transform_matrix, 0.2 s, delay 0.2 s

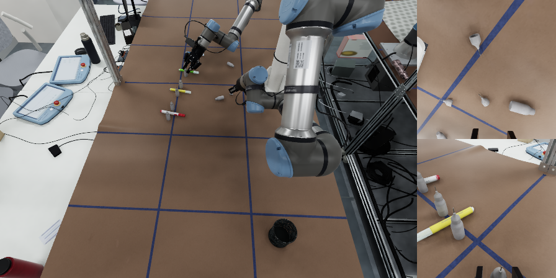R 563 -84 49, 55 45 -70, 64 -77 0, 40. L 268 148 114, 23 -57 -79, 83 53 -14, 40. Camera 383 1114 1006, 2 -57 -82, -100 -3 0
right matrix: 0.539 0.640 0.548 0.563 0.451 -0.769 0.453 -0.084 0.711 0.003 -0.703 0.049; gripper: 0.040
left matrix: -0.499 0.835 0.234 0.268 0.629 0.534 -0.566 0.148 -0.597 -0.135 -0.791 0.114; gripper: 0.040

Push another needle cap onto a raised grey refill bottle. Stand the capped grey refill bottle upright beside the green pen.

right matrix: 0.571 0.635 0.520 0.563 0.461 -0.773 0.437 -0.085 0.679 -0.010 -0.734 0.071; gripper: 0.047
left matrix: -0.585 0.787 0.196 0.245 0.670 0.605 -0.430 0.160 -0.457 -0.120 -0.881 0.099
